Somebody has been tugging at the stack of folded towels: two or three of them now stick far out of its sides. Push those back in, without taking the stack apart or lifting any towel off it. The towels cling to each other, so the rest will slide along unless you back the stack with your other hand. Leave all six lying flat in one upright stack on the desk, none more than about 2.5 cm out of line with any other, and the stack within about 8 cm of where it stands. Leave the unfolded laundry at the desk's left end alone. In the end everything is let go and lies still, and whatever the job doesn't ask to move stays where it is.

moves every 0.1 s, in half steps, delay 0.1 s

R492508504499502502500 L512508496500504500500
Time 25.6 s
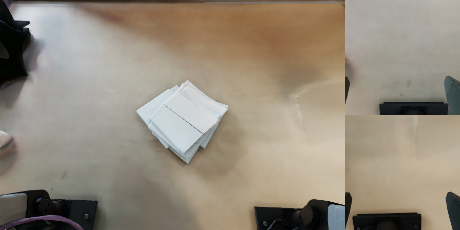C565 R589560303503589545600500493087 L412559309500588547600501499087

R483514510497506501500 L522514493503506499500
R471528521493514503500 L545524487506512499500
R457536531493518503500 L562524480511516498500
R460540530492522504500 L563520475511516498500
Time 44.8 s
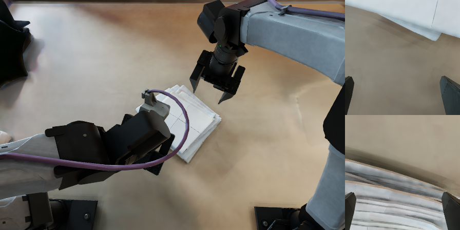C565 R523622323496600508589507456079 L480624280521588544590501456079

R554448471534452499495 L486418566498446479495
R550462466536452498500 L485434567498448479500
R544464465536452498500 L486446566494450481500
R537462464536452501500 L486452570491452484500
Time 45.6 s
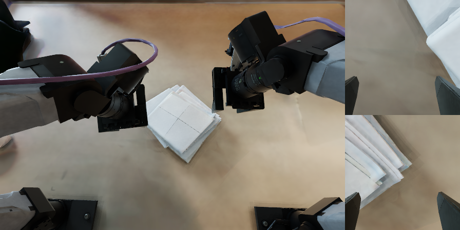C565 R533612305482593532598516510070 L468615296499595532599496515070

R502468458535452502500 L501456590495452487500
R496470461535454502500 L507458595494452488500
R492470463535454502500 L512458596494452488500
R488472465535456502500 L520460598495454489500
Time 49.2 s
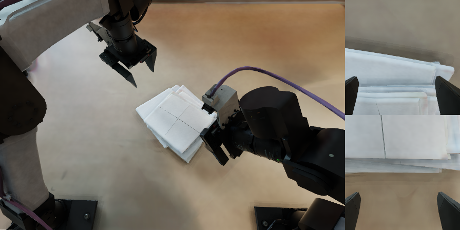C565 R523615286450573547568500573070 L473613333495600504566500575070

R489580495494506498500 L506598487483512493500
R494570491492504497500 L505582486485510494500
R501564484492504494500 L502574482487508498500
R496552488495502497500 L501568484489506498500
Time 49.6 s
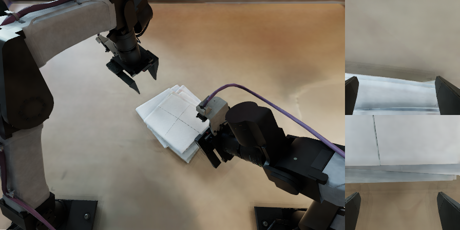C565 R522626287451573548570500571070 L474624333498600500568501573070

R491542496494502498500 L508556478491504499500
R487532501492500497500 L510546471488504499500
R482518505494500498500 L515536467488504499500
R478508507 L523530467491504499500
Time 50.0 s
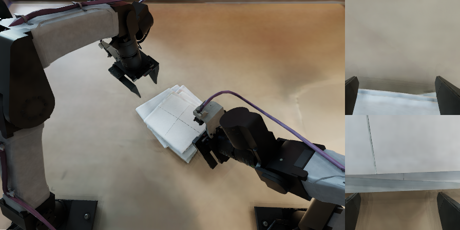C565 R521632287453574548571500571070 L474628332498600500568501573070

R477498509 L528528463491504499500
R479494510 L534524461492504497500
R481494506 L534520461494502498500
R481494506 L534516461495502497500
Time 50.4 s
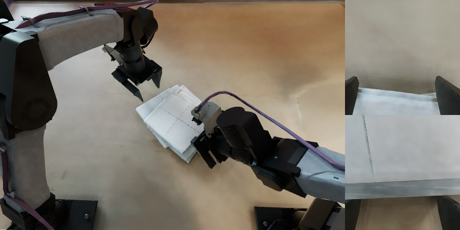C565 R521633287453575547571500571070 L476630329498600498569503572070

R481494506 L537510460
R481494506 L537506460
R485494504 L544500457
R488494504 L547494457499502494500
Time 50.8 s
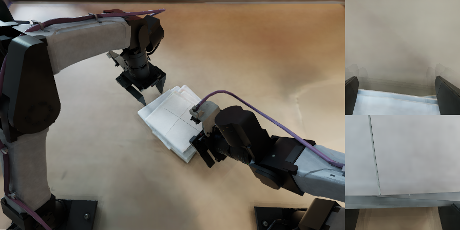C565 R520633288453575547571500571070 L478632326496600497569505572070

R488494504 L541490465500500493500
R489494502 L542488468500500490500
R491494503 L545488463496500488500
R491494503 L550490459496502488500
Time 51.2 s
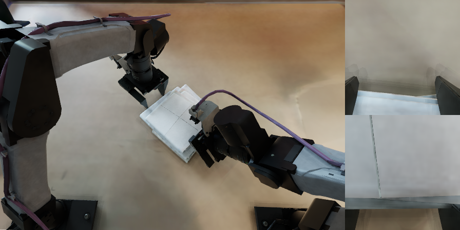C565 R520633288453575546571500571070 L480633324492600498569506573070

R491494503 L553490454495502487500
R491494503 L556490454493502485500
R492494504 L551492458495502487500
R493494503 L542492463495500487500
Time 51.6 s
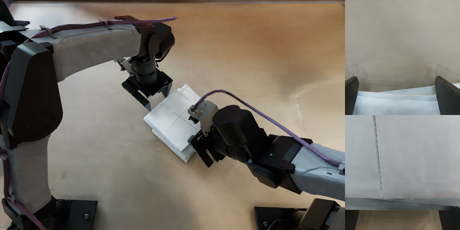C565 R519633288453575546571500571070 L483633321493600498569506572070

R493494503 L537492467495500487500
R495494504 L533492469496502488500
R495494504 L532492471496502488500
R496494502 L532490471494502488500
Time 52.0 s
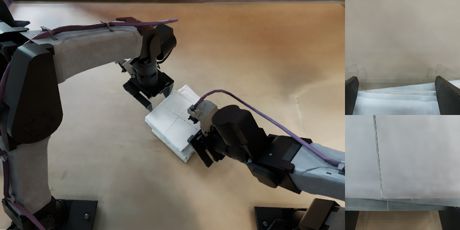C565 R519633288453575546571500571070 L484633320493600499568506573070

R498494503 L532492471494504488500
R498494503 L532492471495504489500
R498496503 L527492475495504489500
R499496502 L519494484496502492500
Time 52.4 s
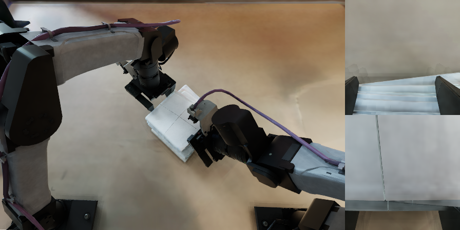C565 R519633288453575546571501571070 L486633319495600498568505573070

R501498503 L516496484495502494500
R501496503 L513498485495504494500
R501498503 L512498486496504495500
R501496503 L512498486496504495500
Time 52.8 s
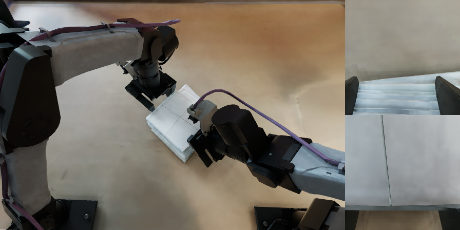C565 R518633288453575546571501571070 L486632319496600499568504573070

R501498503 L511498488495504497500
R501498503 L511500488495504497500
R501498503 L511500491496504495500
R501498503 L510500490495504497500
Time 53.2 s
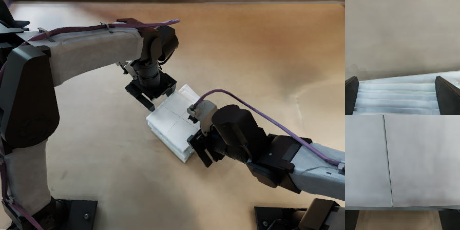C565 R518633288452575546570502571070 L487632319497600499568503573070

R501498503 L510500490497504498500
R501498503 L510500490497504498500
R501498503 L510500490497504498500
R501498503 L510500490497504498500
R501498503 L510500490
R501498503 L510500490
R501498503 L510500490
R506498499 L499500502497504498500
R508498496 L486498513497504498500
R521492483 L476490525498504496500
R534486472 L463484536
R539466468 L460456540
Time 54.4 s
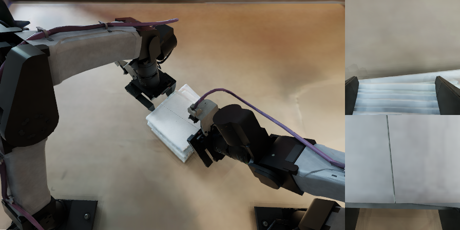C565 R518629288451573547570501571070 L487631319500600496568503573070

R543464462493500493500 L454434549504502505500
R533450467490500490500 L454410560512500508500
R515428479492498494500 L451402564516498509500
R509420484494498498500 L443400568518496512500
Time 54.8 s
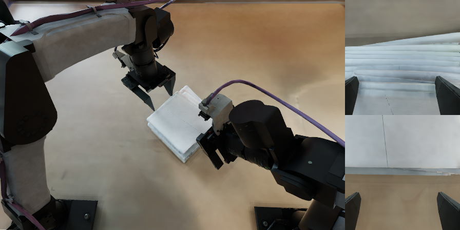C565 R522617285452573549572499570070 L487620317504599489571505570070

R508424481492496497500 L440402570518494512500
R509450480491496496500 L442428570520494514500
R508472481491496496500 L443462565516494516500
R509504480487496494500 L443500555511494520500
